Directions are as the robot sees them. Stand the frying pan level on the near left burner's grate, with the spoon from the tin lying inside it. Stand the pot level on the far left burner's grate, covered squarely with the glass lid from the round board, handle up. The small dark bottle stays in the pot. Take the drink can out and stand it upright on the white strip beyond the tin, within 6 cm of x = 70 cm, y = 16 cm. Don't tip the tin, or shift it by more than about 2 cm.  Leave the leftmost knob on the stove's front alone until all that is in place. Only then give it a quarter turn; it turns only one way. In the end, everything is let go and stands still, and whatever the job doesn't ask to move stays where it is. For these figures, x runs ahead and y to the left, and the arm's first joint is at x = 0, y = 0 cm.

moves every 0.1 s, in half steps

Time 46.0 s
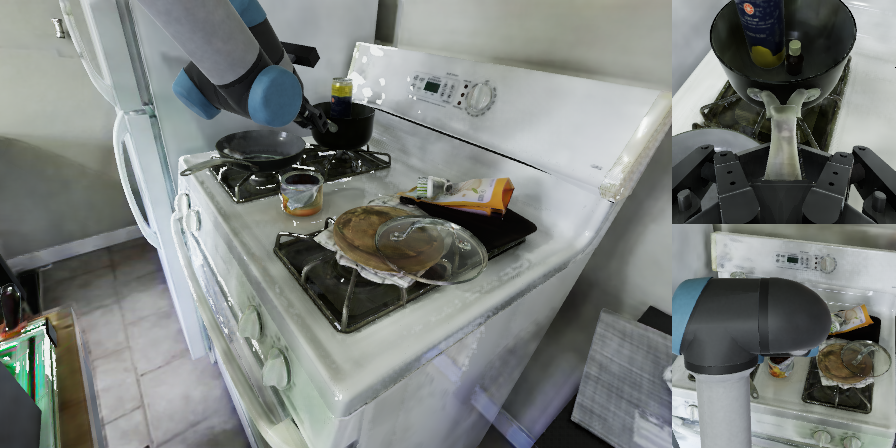C533 R486558441535576554582503442001

R487526506499494502500
R491520505
R494518502
R494514502
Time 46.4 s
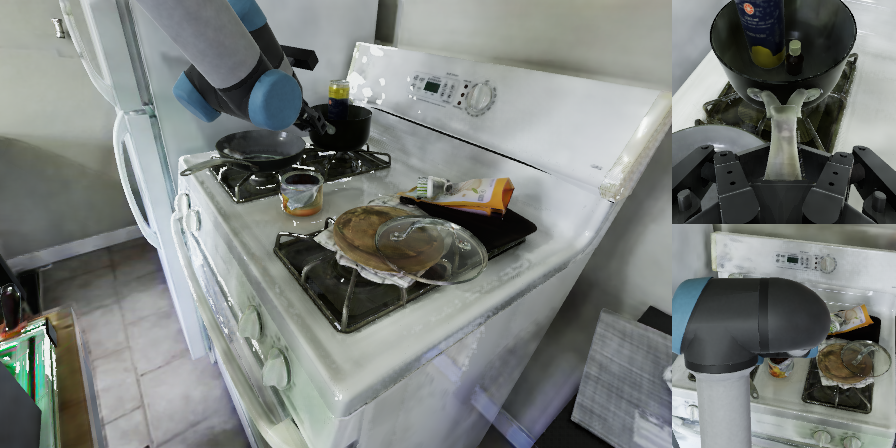C533 R485559442534577555583504444001

R494514502500498500540
R494512502500498500540
R496512501500498500540
R496508501501498502540
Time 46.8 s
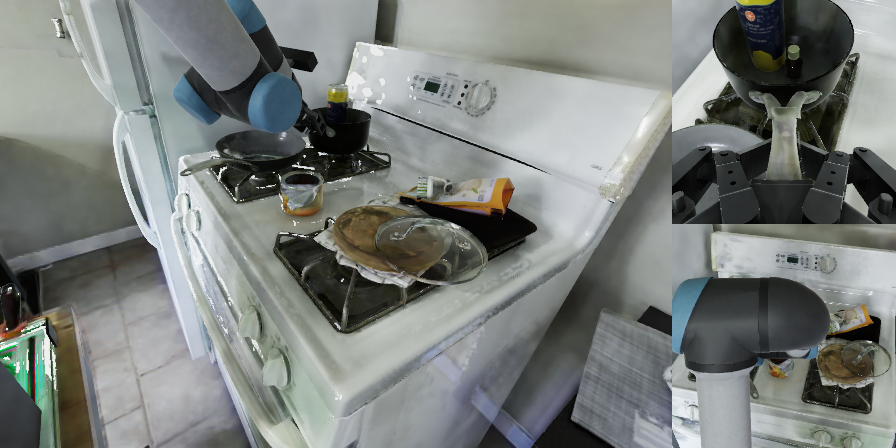C533 R485560442534576555583503444017

R498508499499500502534
R498508499499500502521
R499508496499500502507
R499506496498500501505
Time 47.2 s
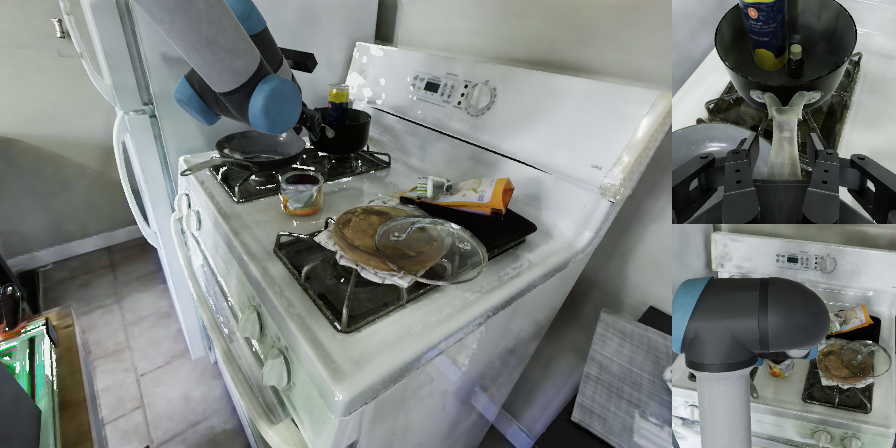C533 R485560443533576555583504445044

R501504496
hold
hold
hold
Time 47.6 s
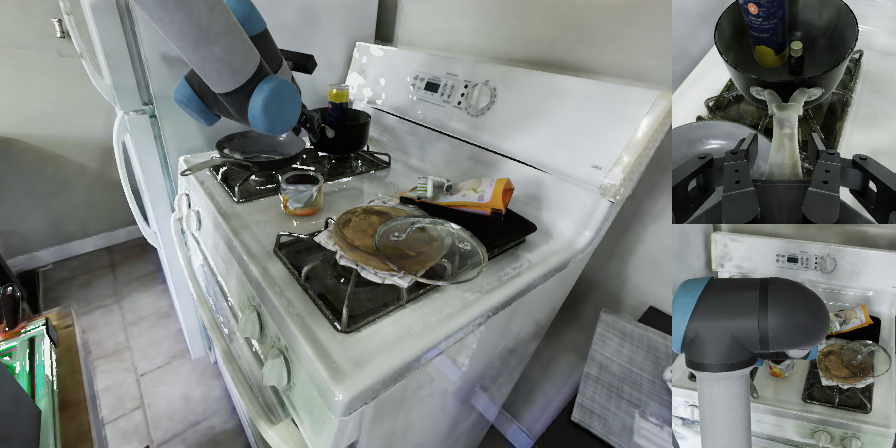C533 R485561442533577555583504445045

hold
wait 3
R500486500500500500540
R498474499500500500540
R498462499500500500540
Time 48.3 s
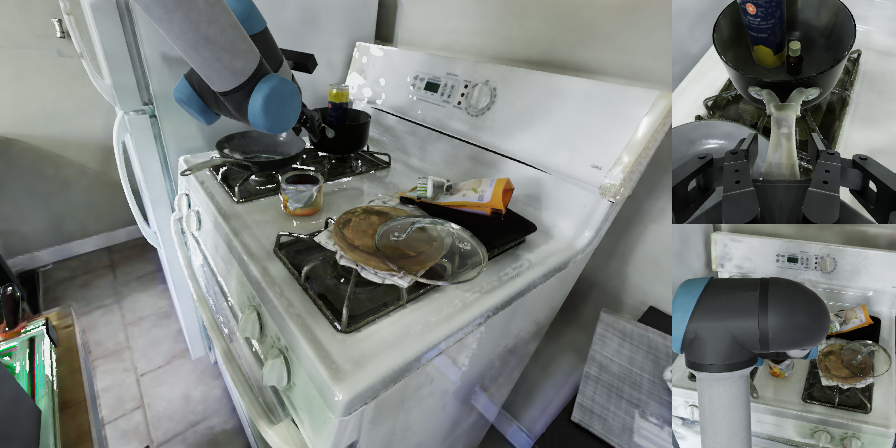C533 R485560442533577555583504445050

R497454497500500500540
R497448497500500500529
R498456499502500499516
R499454498
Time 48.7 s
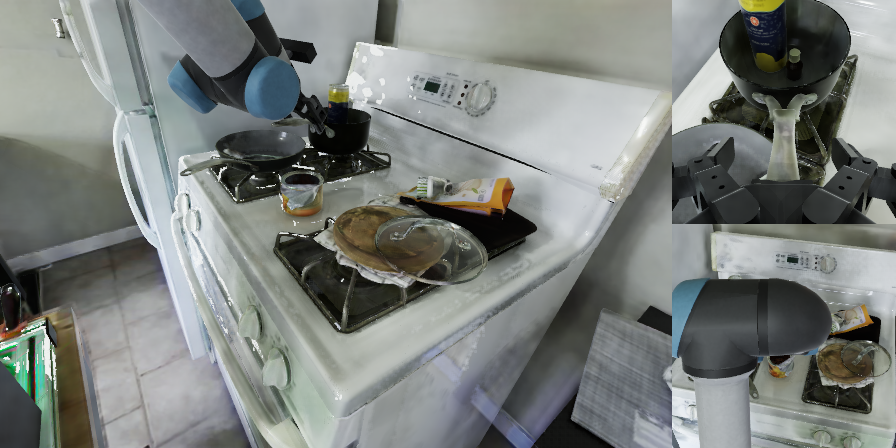C533 R484556441533577554583504445085

R499452498
R499448498
R498444499
R498442499
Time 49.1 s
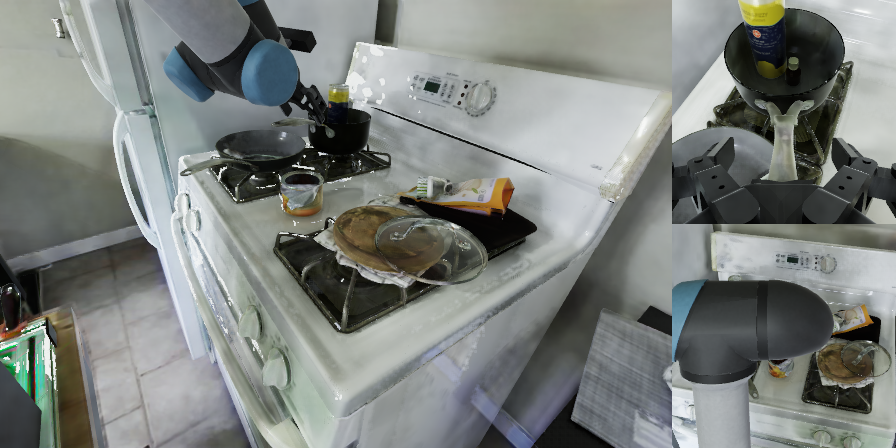C533 R484551440533577554583504444085

R498452501
R499464502
R499476502
R501482504
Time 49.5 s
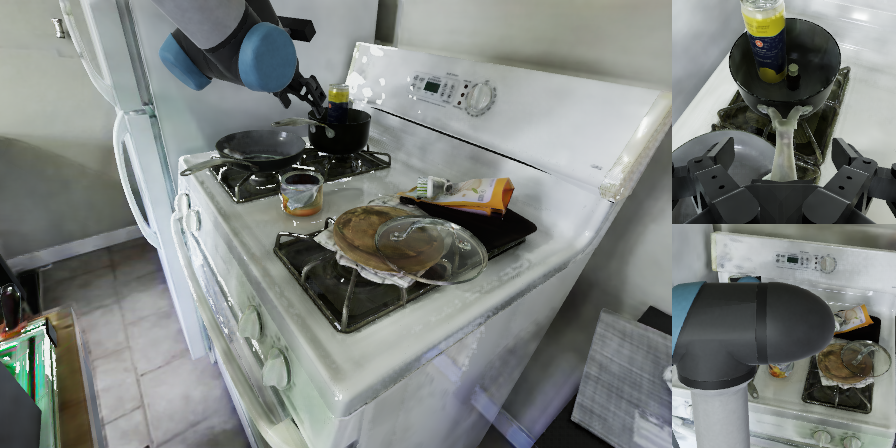C533 R484547440533577554583504444085

R501486504
R501490504
R501494504
hold
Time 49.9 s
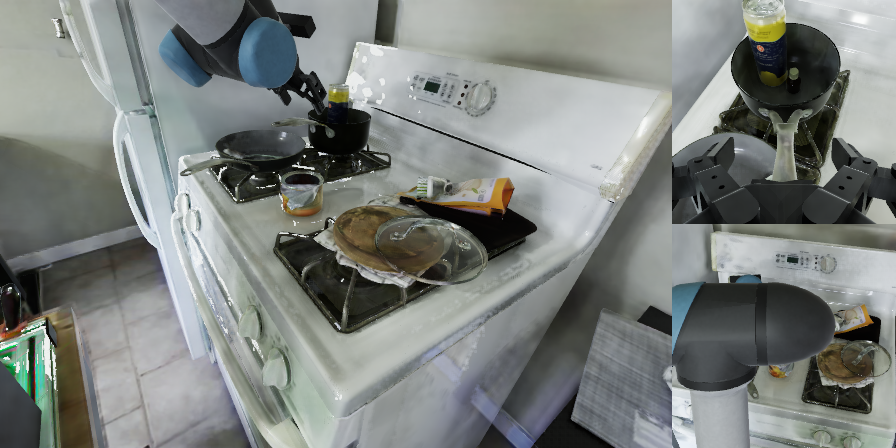C533 R484546440533577555583504445085

hold
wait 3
R503502503
R512500519497500503500
R527496540493500504500
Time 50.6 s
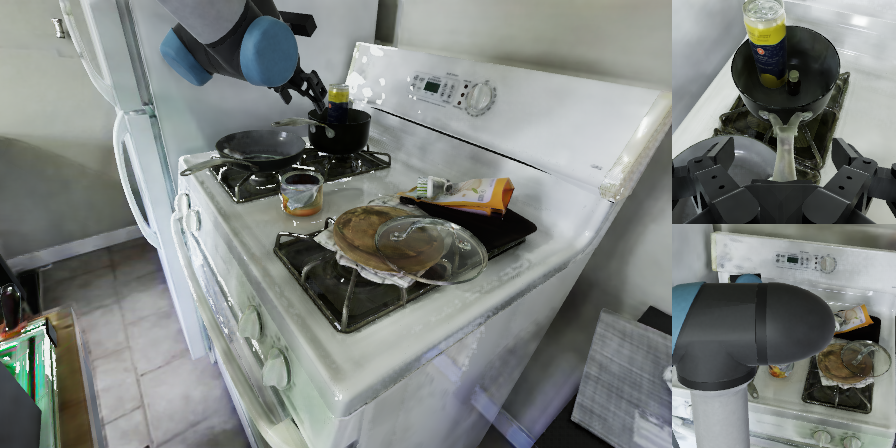C533 R484545441533577555583504445085

R543492566488500508500
R556486589484500509500
R565480610480498510500
R567474624476498511500
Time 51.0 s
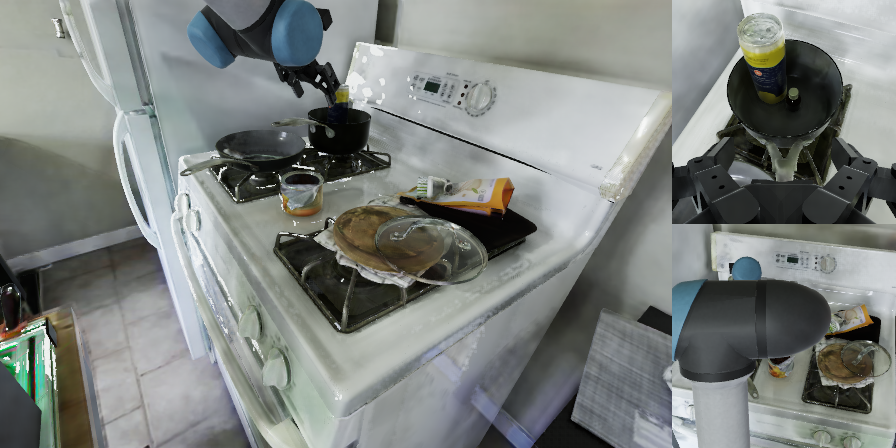C533 R491543451530581551583504444085

R567470630474498512500
R560466630474498512500
R550464623472498513500
R540464611474498512500
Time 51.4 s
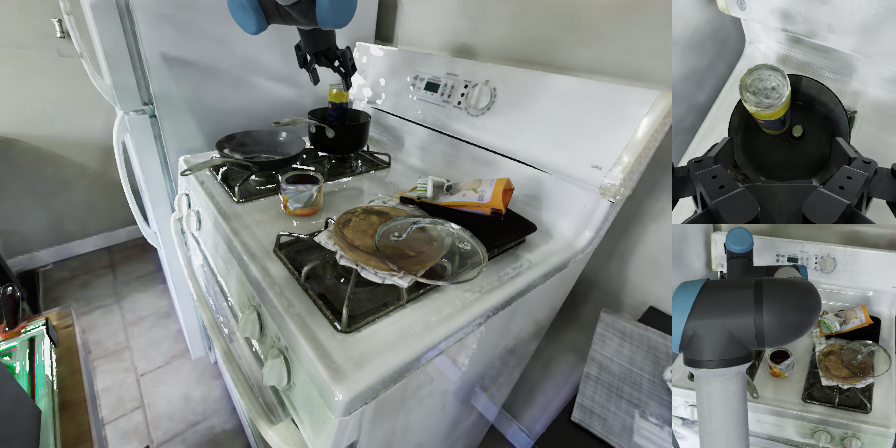C533 R499538467526587542583502445085

R528466598474496512500
R519470582478496511500
R511476564481498508500
R505484544485498507500
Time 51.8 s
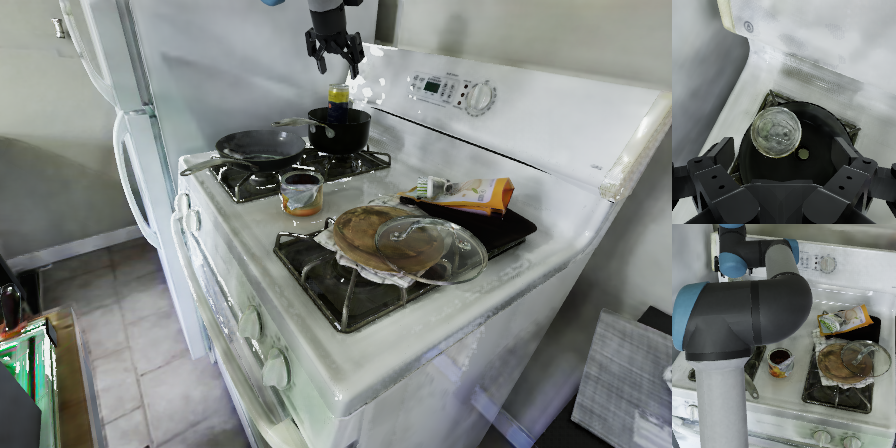C533 R502534477522591535584501446085

R500492527491498505500
R498498515492500502500
R497504509
R497506505
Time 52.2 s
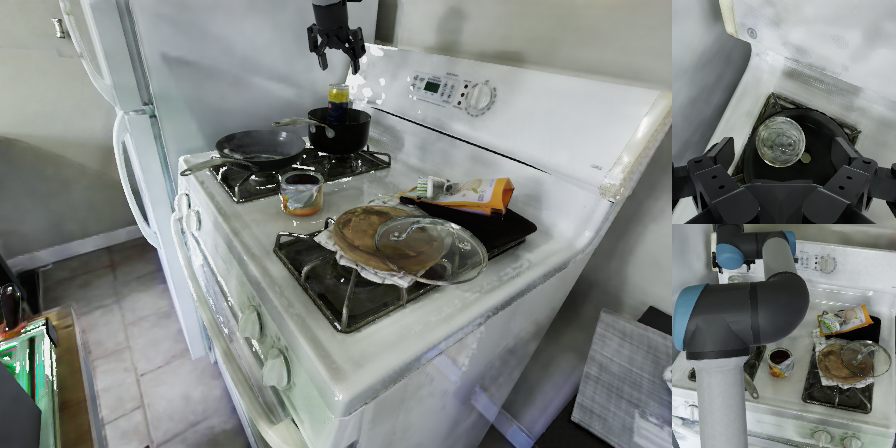C533 R503532479521592532584500446085

R497508503
R496508501
R496508501
R496506501
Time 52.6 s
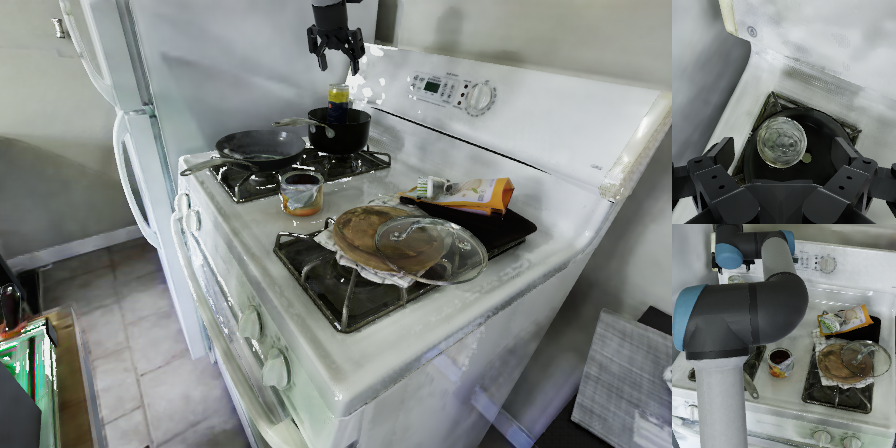C533 R502533480521593531584500446085

hold
hold
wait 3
R502510501
R504522505
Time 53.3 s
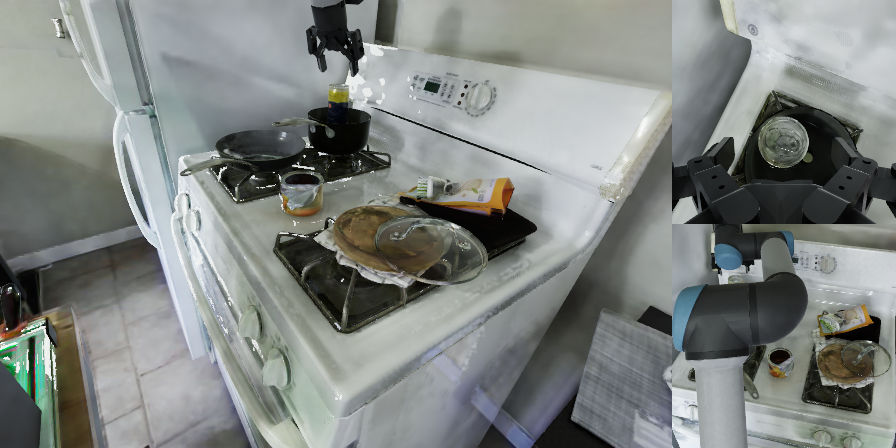C533 R502533480520593531584500446085

R504532507
R505542509
R502536508
R502540506
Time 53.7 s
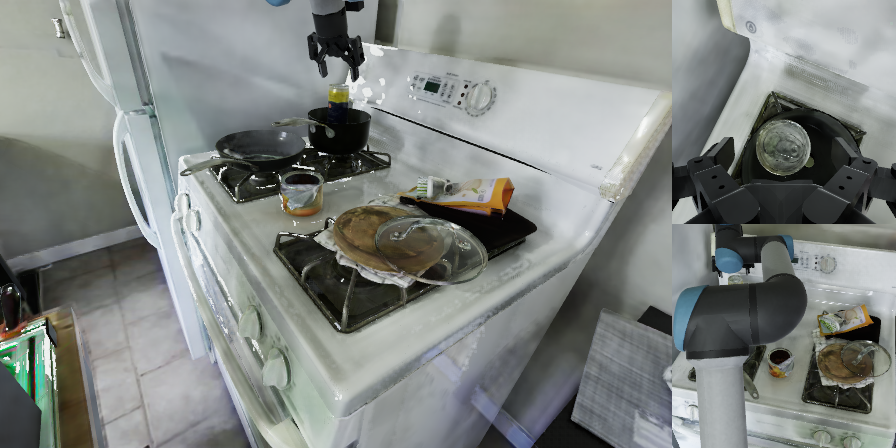C533 R503537481521593531584500446085

R501542504
R501548502
R501550502
R501542502
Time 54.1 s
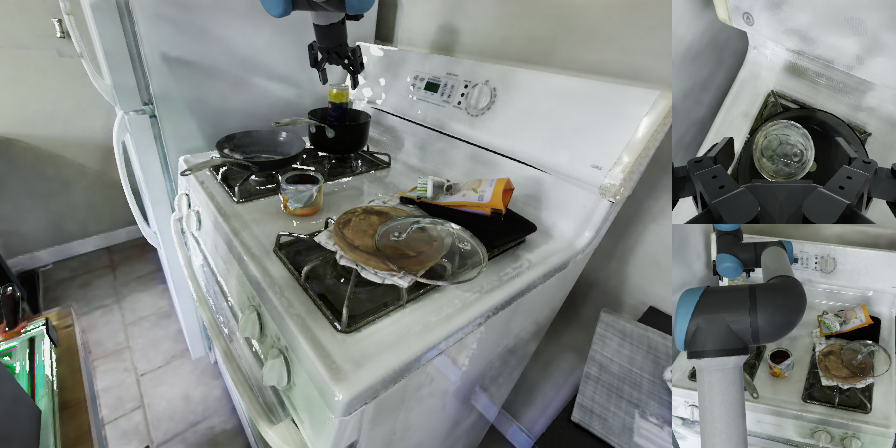C533 R503542481521593531584500446085

R498536501
R498530501
R498522501
R498516501
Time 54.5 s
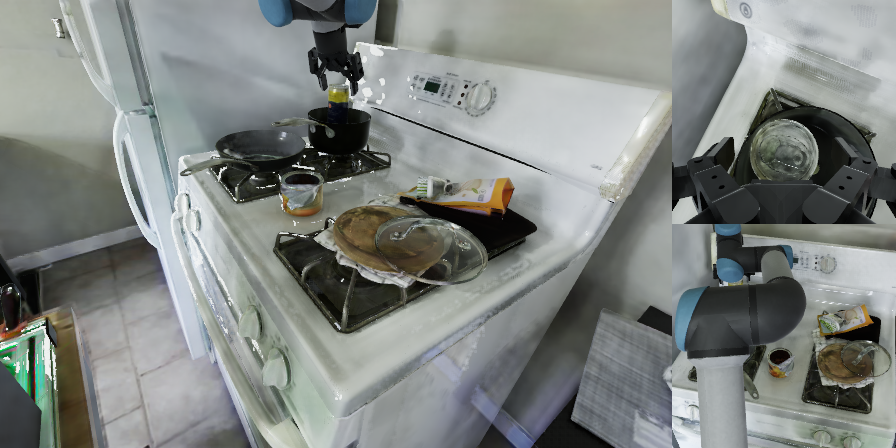C533 R503545482521593531584500446085

R499510498
R499508498
R499506498501498502460
R499506498501498502460
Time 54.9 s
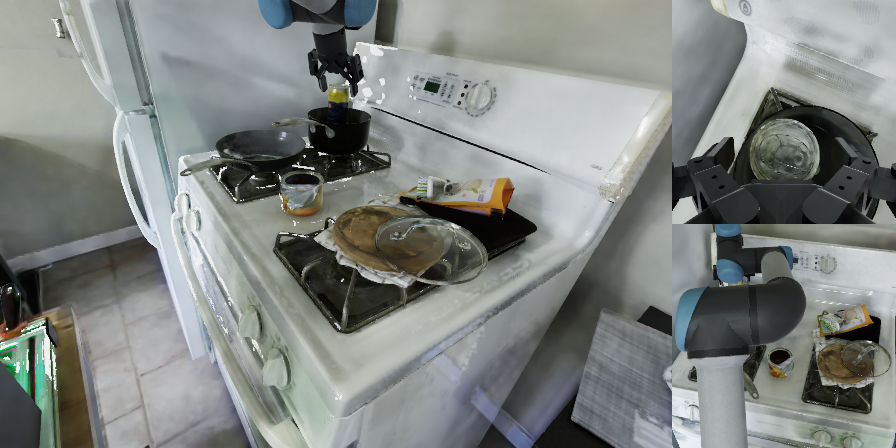C533 R503546482520593531584500446085

R499504498500498500460
hold
R502500499500500500460
R502498499500500500460
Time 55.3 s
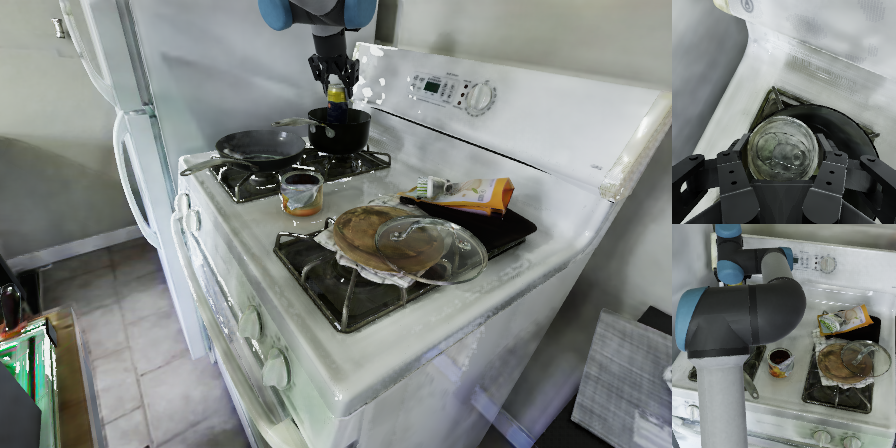C533 R503546482520593531585500447053

R502498499500500500460
R502498499500500500460
R502498499500500500460
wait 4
R500486500
R500474500
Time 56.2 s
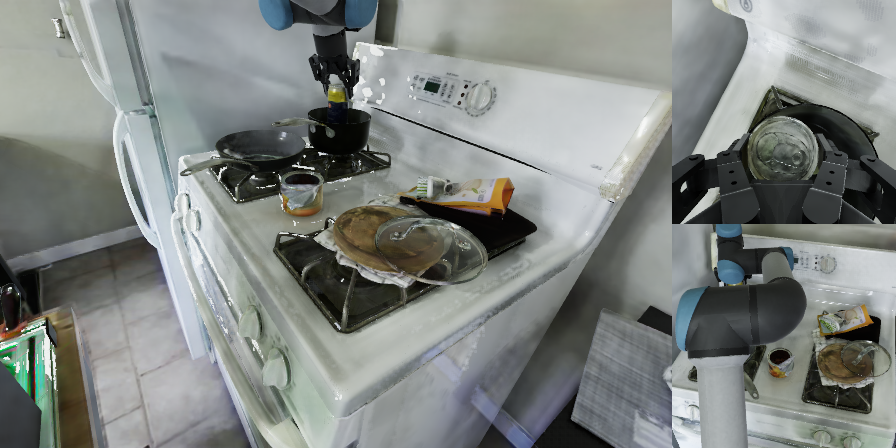C533 R503546481520593531585500447053

R501462502
R501452502
R501444502
R501438502
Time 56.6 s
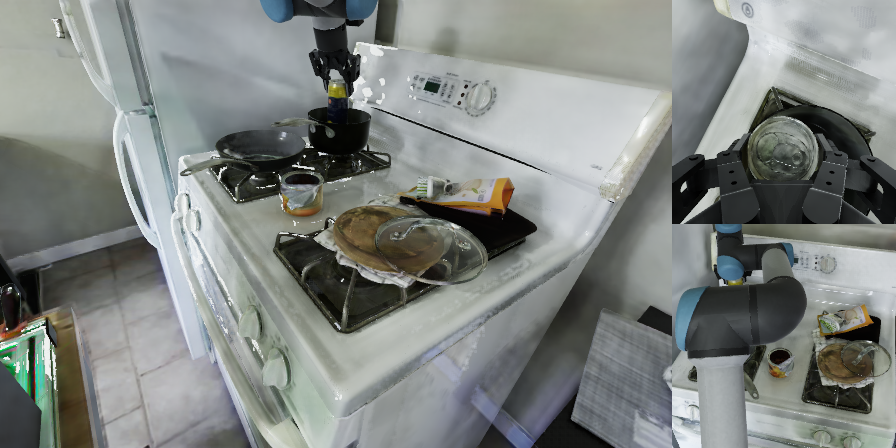C533 R503543481519593531585500447053

R501444502
R501442502
R501442502
R499440502
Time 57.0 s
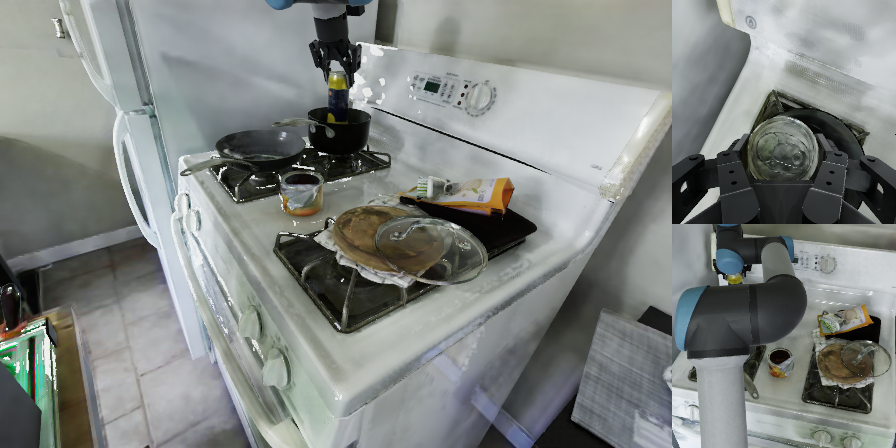C533 R503538481519593530585500447053

R499436502
R499434502
R499434502
R499442502
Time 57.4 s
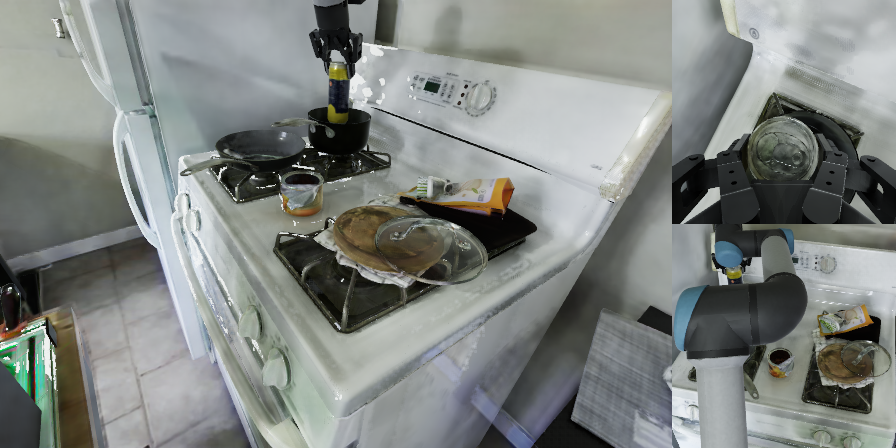C533 R503532481519593530585500447053

R499442502
R499442502
R499438502
R498436501
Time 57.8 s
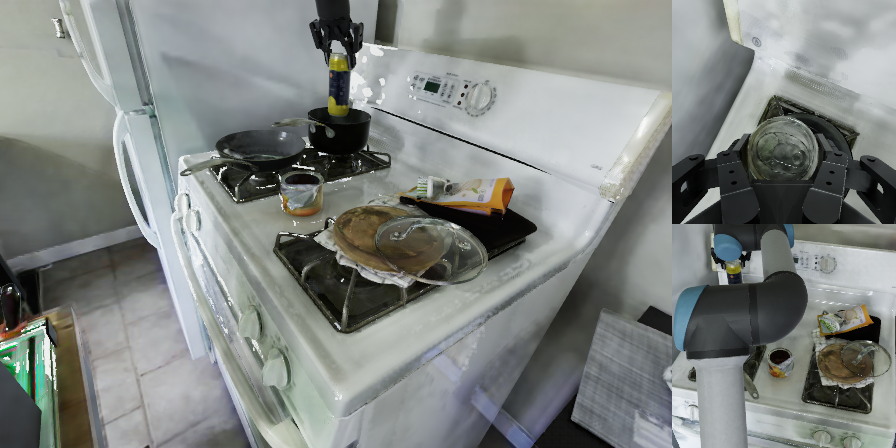C533 R503527481519593530585500447053

R498434501
R498434501
R498442501
R499442502
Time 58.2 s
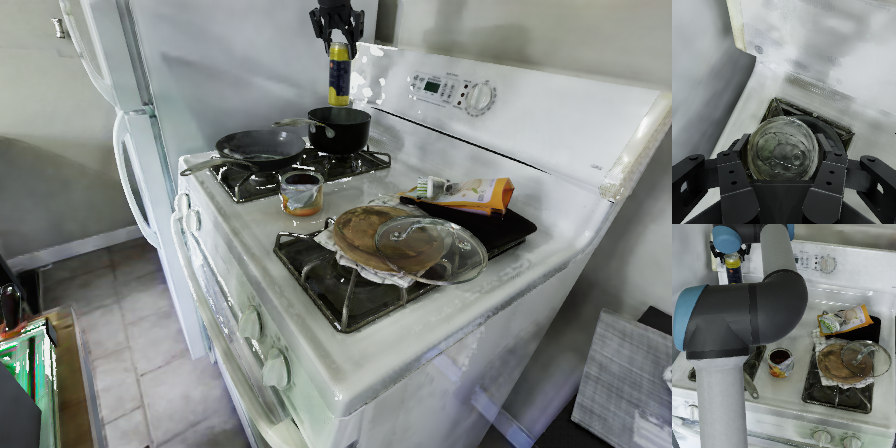C533 R503522481519593530585500447053

R499442502
R499438502
R498436501
R498436501
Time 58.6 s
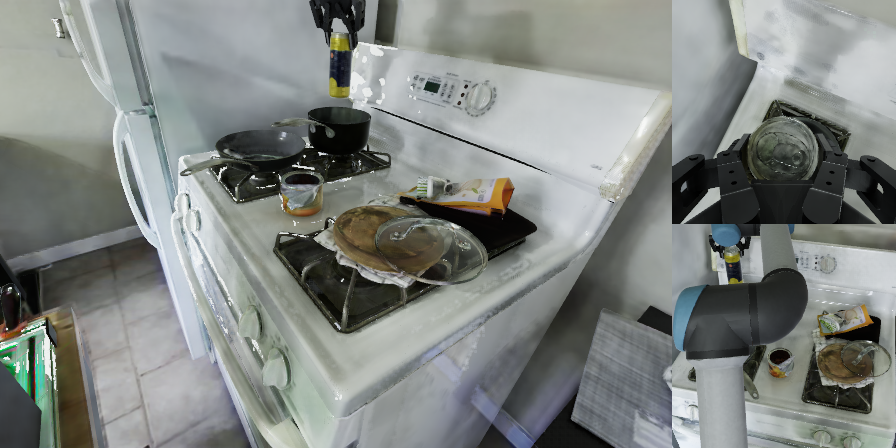C533 R503516482519593531585500447053

R498436501
R498444501
R498456501
R498468501
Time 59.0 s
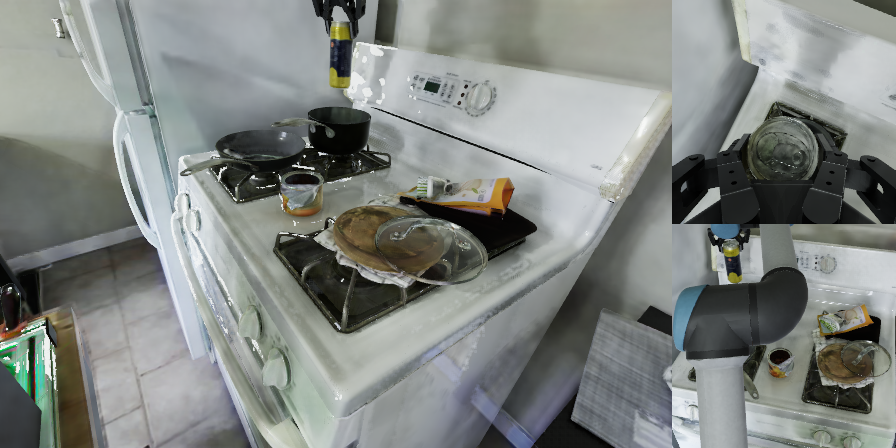C533 R503511481519593531585500447053

R498478501
R499484502
R499488502
R499490502
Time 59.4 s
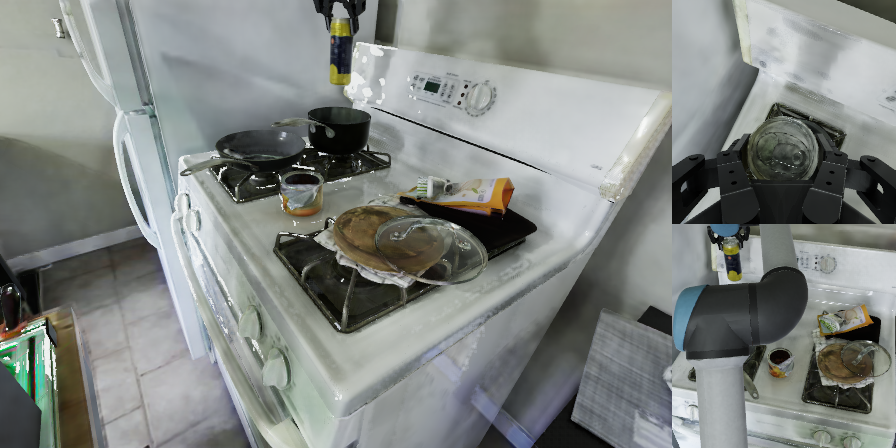C533 R503509482520593531585500447053

R498494501
hold
hold
hold
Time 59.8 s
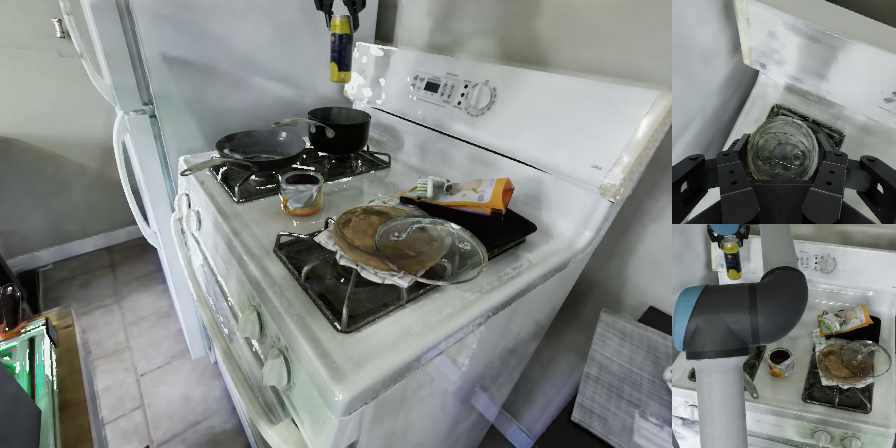C533 R503508482520593532585500447053

R498504501
R498506501
R498504501
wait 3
R506504494500502500490
R521512473500506500490
